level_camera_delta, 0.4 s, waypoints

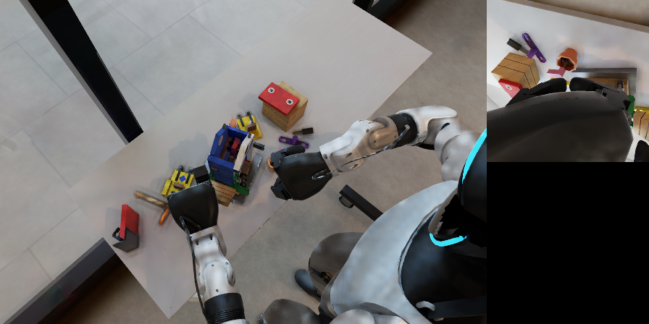R 91 614 258, -16 82 55, -64 34 -69, 4, tips -19 84 125, -18 93 120, -51 43 53. L -81 621 215, 1 82 57, -7 -57 82, 25, tips 20 64 126, 15 90 124, 47 33 51. Camera 719, 0 91 41, 100 0 0

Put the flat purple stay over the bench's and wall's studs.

R543499571478569519529t499490503i498507503 L500500500500500500506t500501500i500499500
